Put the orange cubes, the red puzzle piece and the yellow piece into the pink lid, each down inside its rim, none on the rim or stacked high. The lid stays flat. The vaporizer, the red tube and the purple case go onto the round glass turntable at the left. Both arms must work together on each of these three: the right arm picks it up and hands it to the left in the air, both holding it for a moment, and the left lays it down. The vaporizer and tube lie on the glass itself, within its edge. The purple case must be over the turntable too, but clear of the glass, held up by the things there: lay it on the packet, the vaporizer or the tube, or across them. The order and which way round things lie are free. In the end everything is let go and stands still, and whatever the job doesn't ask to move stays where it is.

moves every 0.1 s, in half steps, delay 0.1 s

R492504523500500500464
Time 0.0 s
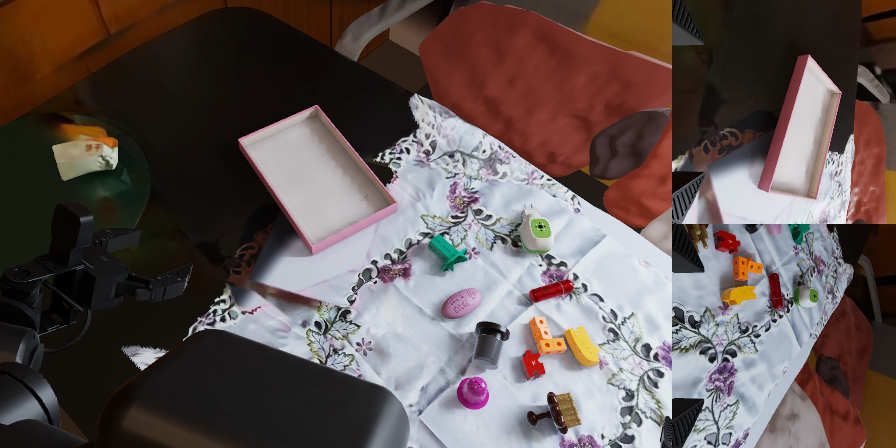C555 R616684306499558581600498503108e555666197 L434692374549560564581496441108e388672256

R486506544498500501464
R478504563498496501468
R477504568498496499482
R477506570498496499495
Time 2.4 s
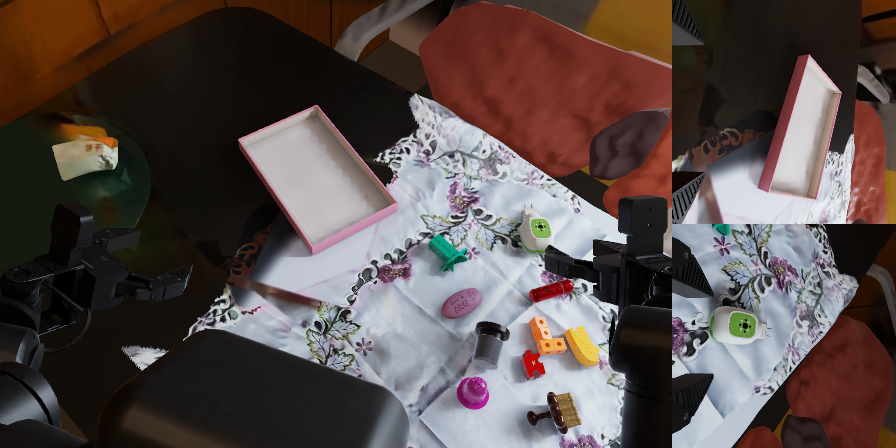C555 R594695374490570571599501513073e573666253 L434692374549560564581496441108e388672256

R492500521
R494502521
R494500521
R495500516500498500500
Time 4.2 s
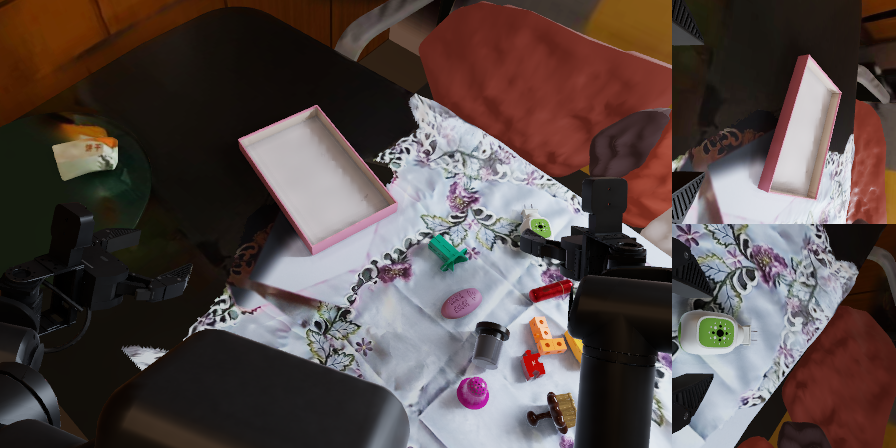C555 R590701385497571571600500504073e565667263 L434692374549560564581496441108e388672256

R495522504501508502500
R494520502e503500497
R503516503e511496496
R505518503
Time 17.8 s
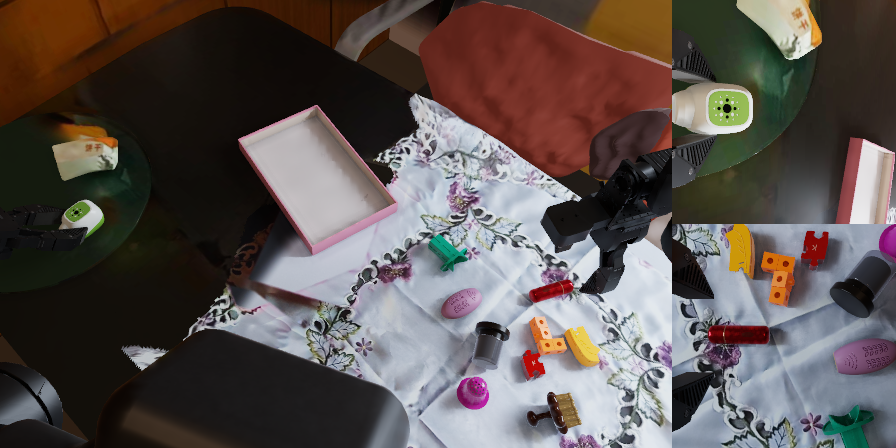C555 R594699365499600499470501595071e592618280 L384706396548570553575500433050e365656279

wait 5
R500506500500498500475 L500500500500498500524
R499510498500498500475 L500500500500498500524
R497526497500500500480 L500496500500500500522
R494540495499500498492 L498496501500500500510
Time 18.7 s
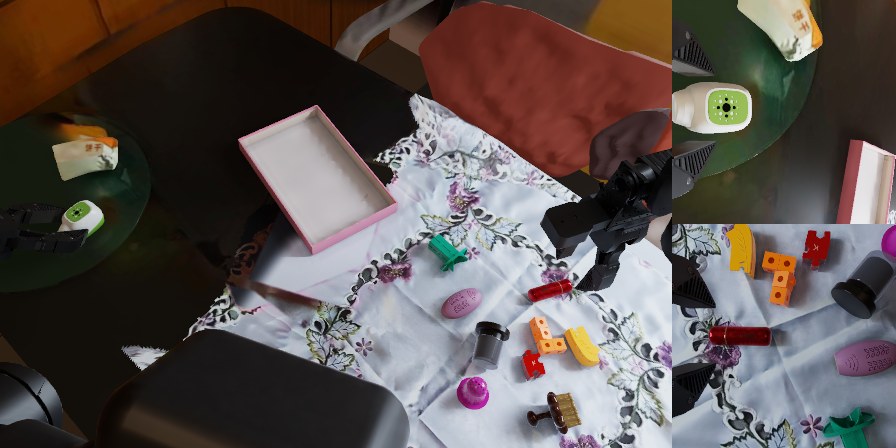C555 R594700365499600499470500595051e591619280 L384706396547570554575500434066e365656279

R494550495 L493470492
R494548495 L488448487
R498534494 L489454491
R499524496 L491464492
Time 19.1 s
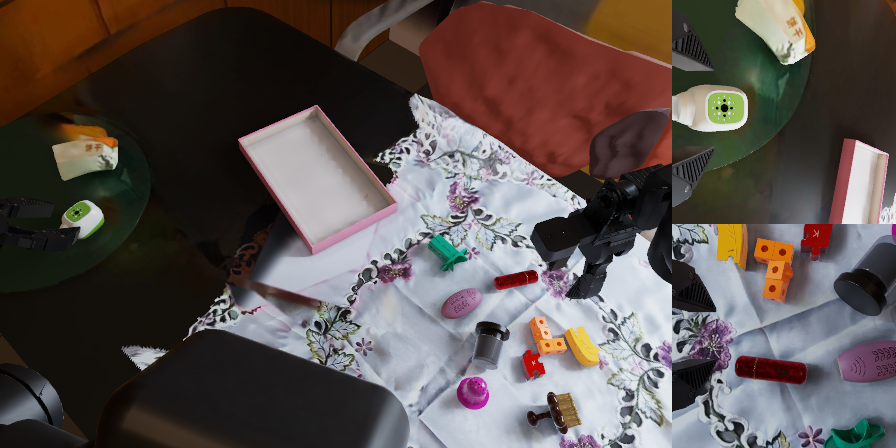C555 R593708364500600499469501595046e590622281 L382700395547570554575500434072e364655278

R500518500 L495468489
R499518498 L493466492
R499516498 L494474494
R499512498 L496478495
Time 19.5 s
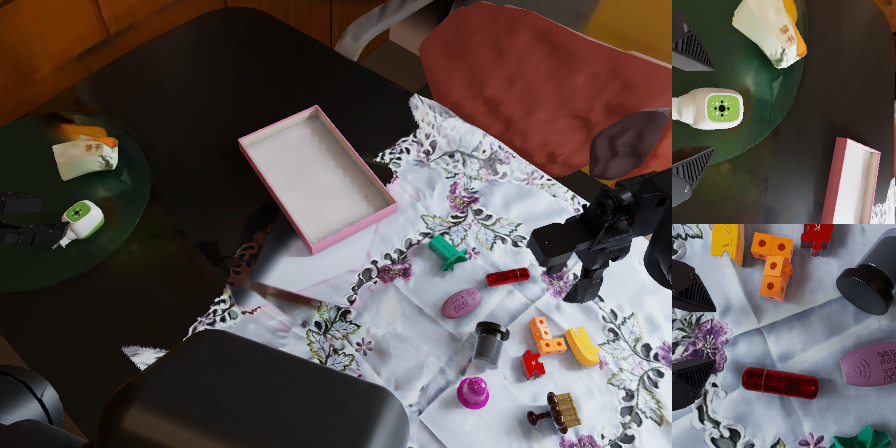C555 R593712364500600499469501595046e589623282 L381694393547570554575500434072e362653276

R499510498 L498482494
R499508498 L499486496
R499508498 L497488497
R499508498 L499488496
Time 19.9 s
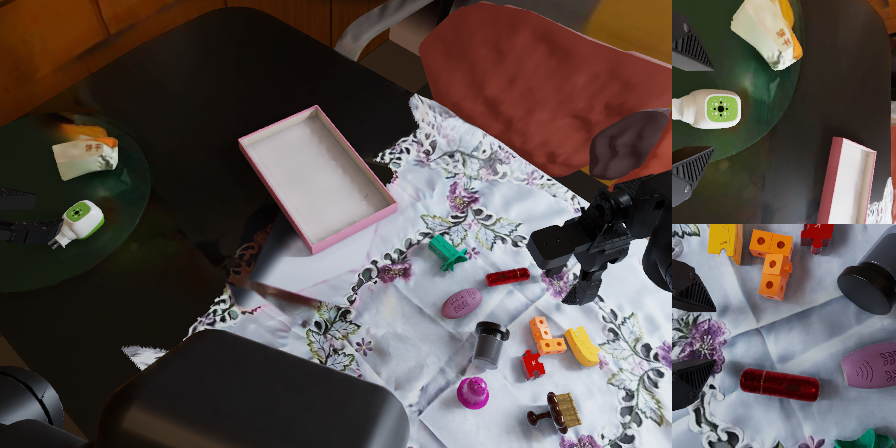C555 R593713364500600499469501595046e588623282 L380691392547570554575500434072e362652276

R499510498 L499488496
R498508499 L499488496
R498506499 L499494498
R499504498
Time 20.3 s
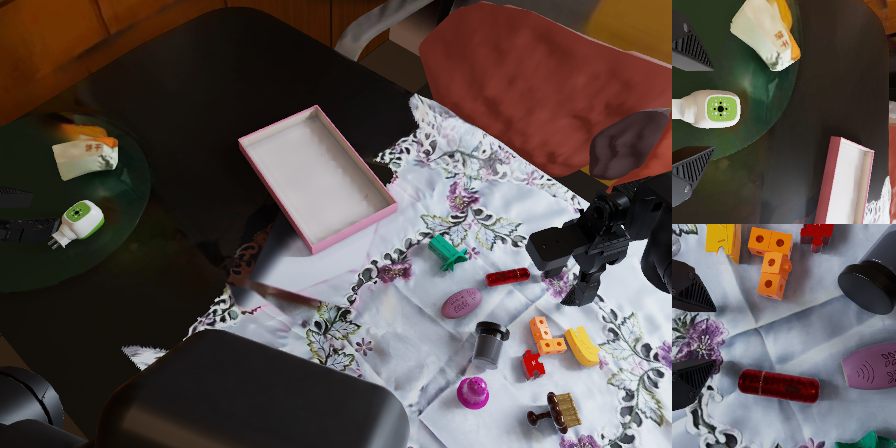C555 R593714364500600499469501595046e588624282 L379689392547570554575500434072e361652275

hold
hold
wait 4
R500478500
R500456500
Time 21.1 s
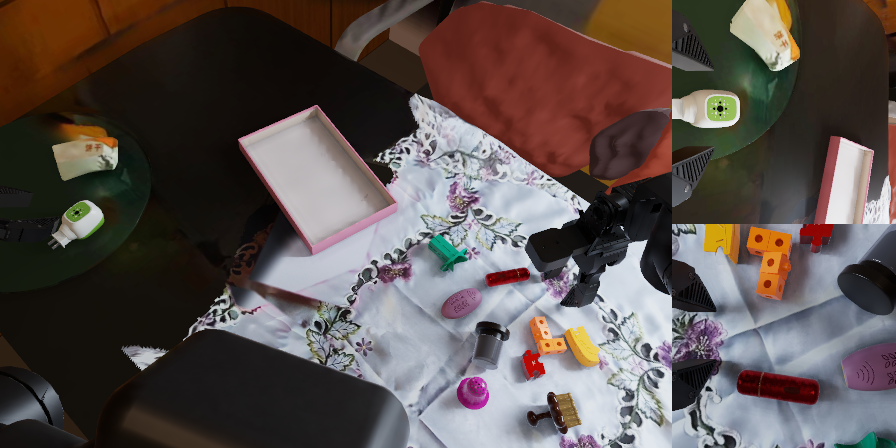C555 R593714364500600499469501595046e589624282 L379689392547570554575500434072e361652275

R495436506502504501500
R492430509
R475438514501506502500
R460448521500510500500
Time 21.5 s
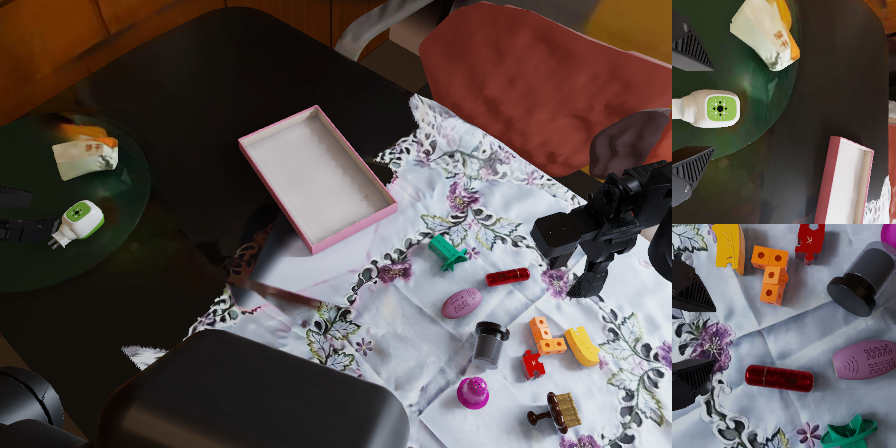C555 R592703364500600499472501596046e591620280 L379689392547570554575500434072e361652275

R448470522502508499500
R450486520502506501500
R459494515
R474496510
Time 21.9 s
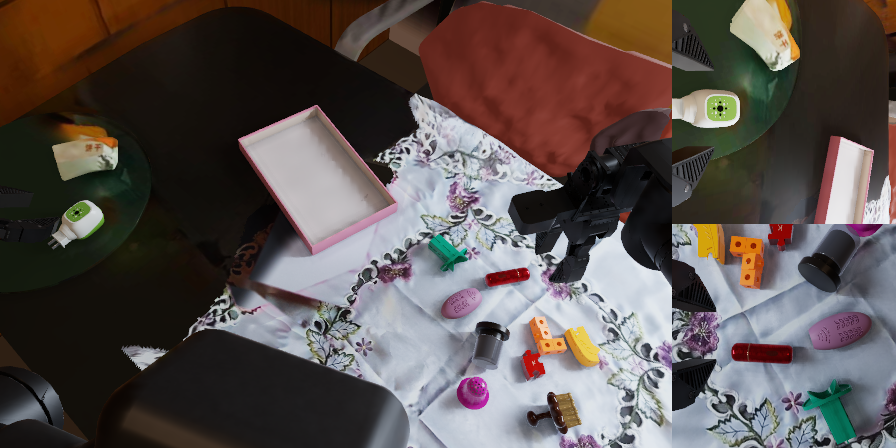C555 R584698368500600499478501598046e591619280 L379689392547570554575500434072e361652275

R477500507500502500500
R479502506
R477502507501502502500
R483502505
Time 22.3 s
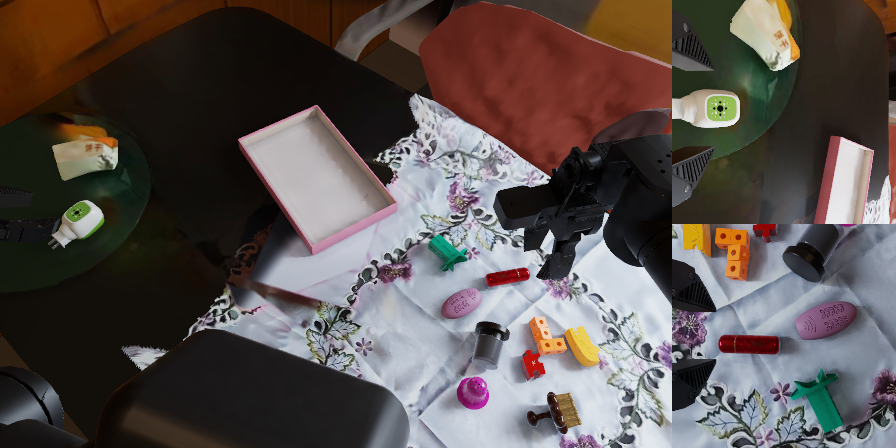C555 R580699369500600499480501598046e590619282 L379689392547570554575500434072e361652275

R485500507
R485500507
R485500507500502500500
R487502506
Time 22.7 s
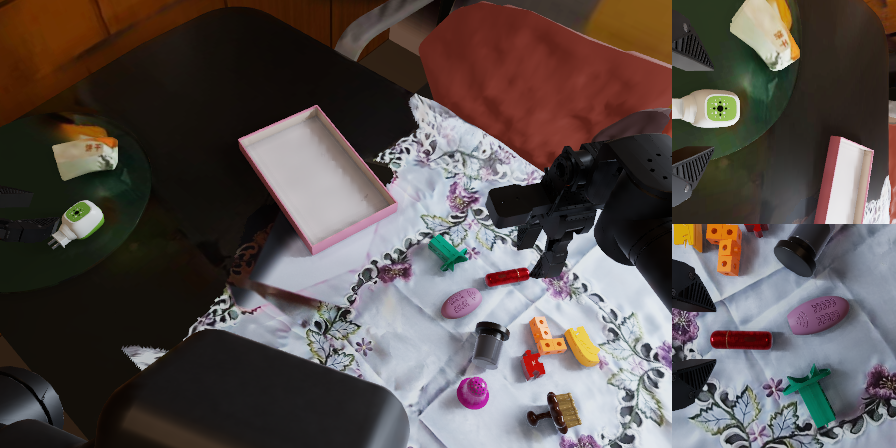C555 R578699370500600499481500598046e589619283 L379689392547570554575500434072e361652275

R487500504
R494500502
hold
hold
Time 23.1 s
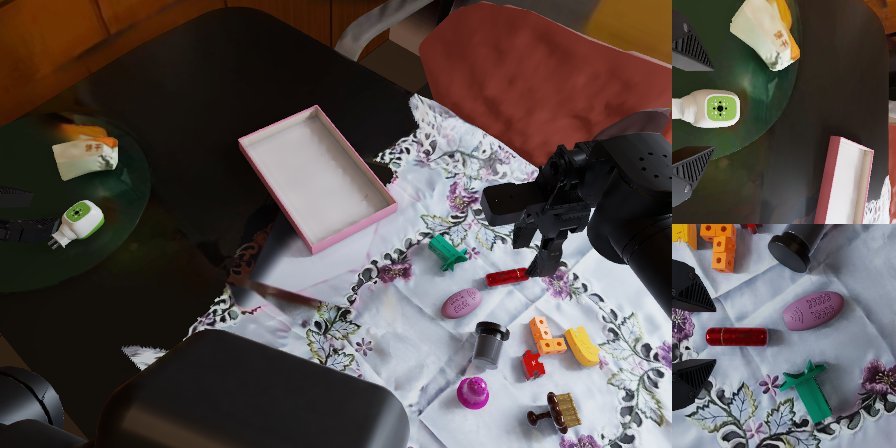C555 R576699370500600499482500598046e588620283 L379689392547570554575500434072e361652275

hold
R496516501
R494534502
R496546499
R497542497
R498534499
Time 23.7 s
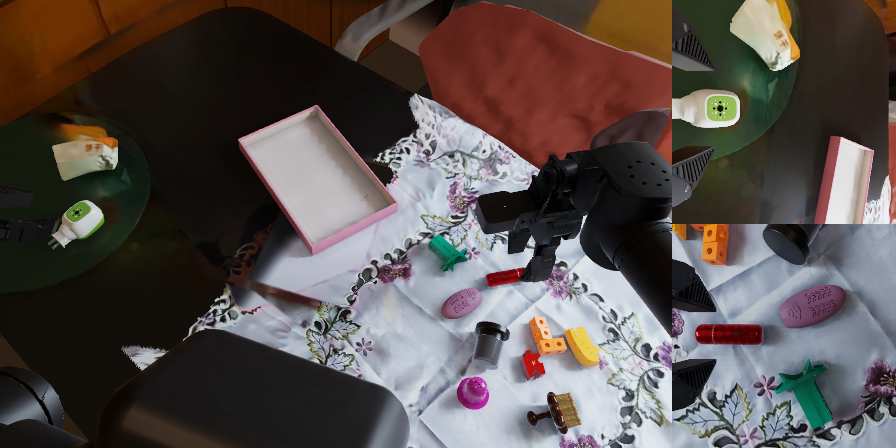C555 R575705371500600500481500598046e587622284 L379689392547570554575500434072e361652275

R498522499
R500518500
R500518500
R499518498
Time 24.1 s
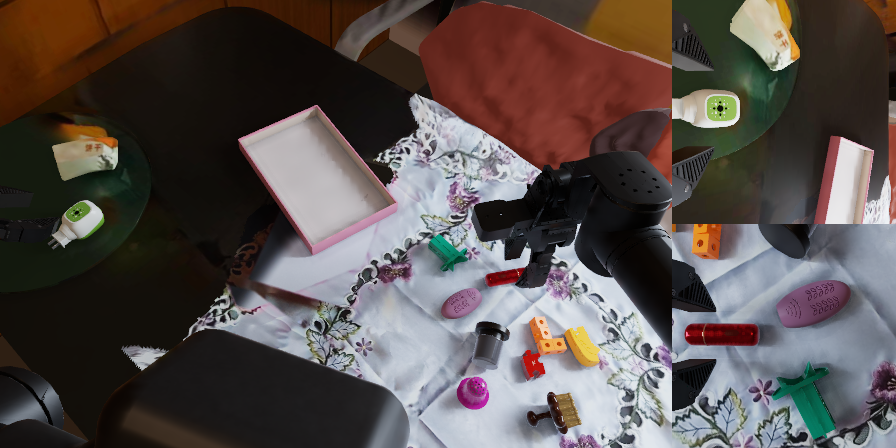C555 R575710371500600500482500598046e586624285 L379689392547570554575500434072e361652275

R499514498
R500512500
R500512500
R500512500
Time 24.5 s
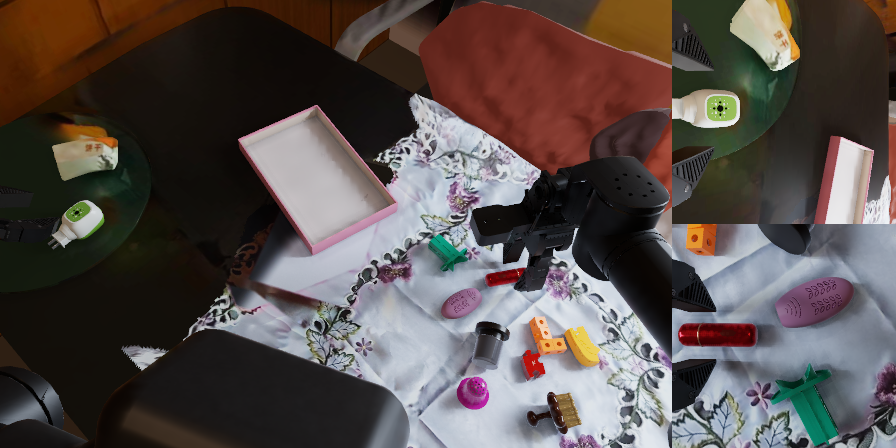C555 R575713371500600500482500598046e585625285 L379689392547570554575500434072e361652275

R500510500
R498506501
hold
hold
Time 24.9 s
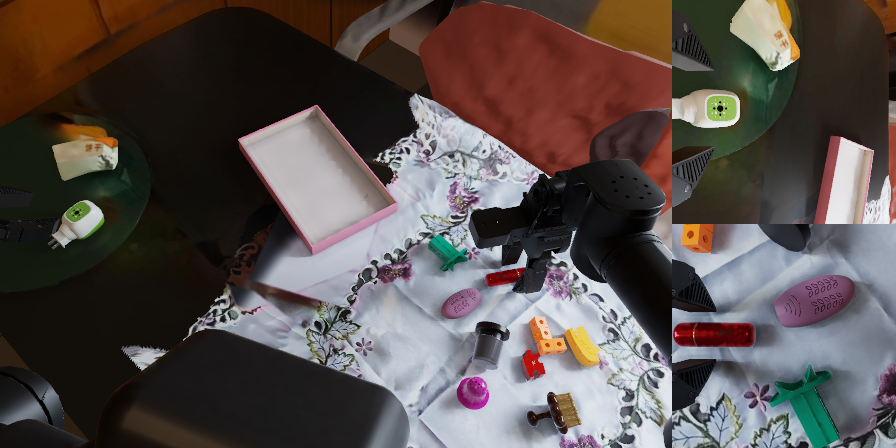C555 R575714371500600499482501598046e585626285 L379689392547570554575500434072e361652275

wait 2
R500500500500500500460
R500500500500500500460
R500500500500500500463
R500500500500500500479
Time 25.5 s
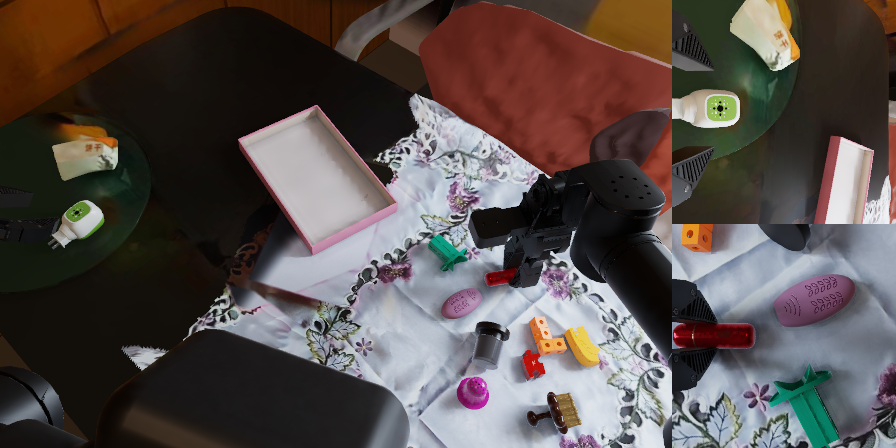C555 R575714371500600499481500598022e585626285 L379689392547570554575500434072e361652275

R500500500500500500479
R500500500500500500479
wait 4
R500480500 L524494497500504500473
R500458500 L550490491502508501473
R496438501501502502490 L567488488507516502478
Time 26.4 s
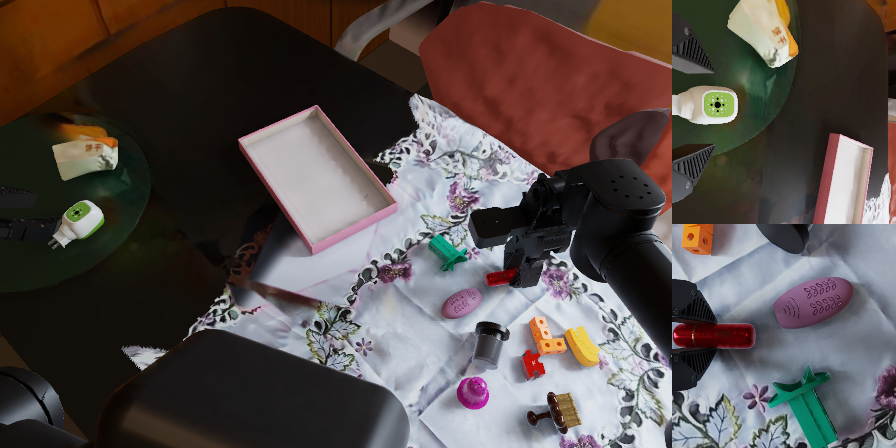C555 R575713370500600499481501598022e585625285 L382688391548570553574501433061e361652275

R491432505503504503490 L571490485509522501491
R474436504507506504490 L571490485509526501500
R461444504512510507490 L571490485509528501500
R448456501513512509490 L571490485509528501500
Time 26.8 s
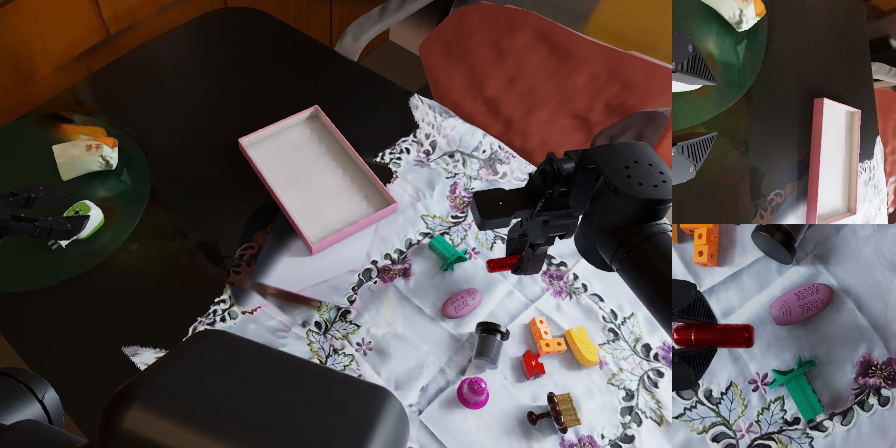C555 R572701371498600502485498599022e589621282 L396685389555568549563506422046e362652274

R444464501513512509490 L571488487509526501500
R436474497511510509490 L571490487509526501500
R436478497511512509490 L571488487509528501500
R436484497511512509490e501524489 L571488485509528501500
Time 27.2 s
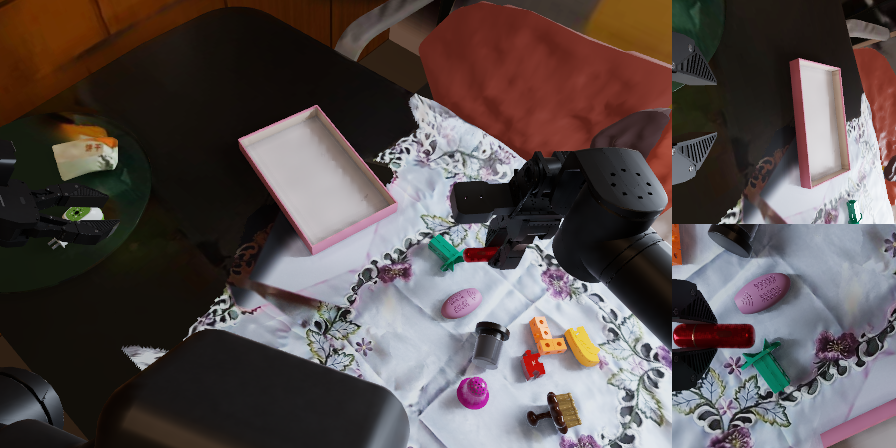C555 R561695371493599511495489599022e592622279 L411683386563565543547512413046e361652276

R434488497513510509490e497528490 L571488487509528501500
R432492498513512509490 L571488487511528501500
R432490496511512509490 L571486487511528503500
R430490498511510509490 L571488485509526503500
